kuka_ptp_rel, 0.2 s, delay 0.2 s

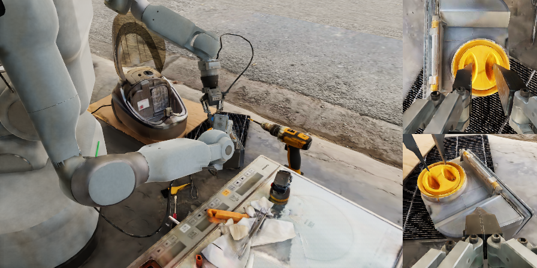R joints -46 73 -14 72 6 -12 -33, 467 109 133, 32 77 -56, 92 -38 0, 0. L joints 25 -38 34 -81 -9 17 53, 446 198 149, 6 -42 -90, -100 -8 -3, 23. Camera 219 -792 828, 14 80 -58, 99 -17 1

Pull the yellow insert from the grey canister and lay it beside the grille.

R: PTP_REL {A1 0.02, A2 0.00, A3 -0.04, A4 -0.30, A5 -0.05, A6 0.24, A7 0.00}
L: PTP_REL {A1 0.17, A2 -0.40, A3 0.03, A4 0.83, A5 -0.01, A6 -0.68, A7 -0.19}
L: GRIP(21.9)
